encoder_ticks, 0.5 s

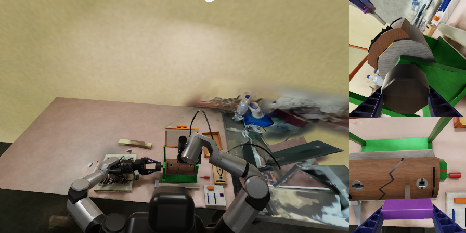R joints 38 -154 -91 -101 -120 89 -23, 361 -111 238, 33 1 -94, -1 -100 -1, 60. L joints 113 149 98 -81 17 -64 98, 405 72 105, 0 -100 1, -45 -1 -89, 54. Camera -91 -22 1077, 70 -1 -71, 2 -100 3
2482,301,1011,903,684,3059,1791,60,3335,3748,3163,1121,2244,1319,3162,54

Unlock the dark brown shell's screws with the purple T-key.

2491,334,1016,883,691,3059,1774,44,3335,3748,3163,1121,2244,1319,3162,30
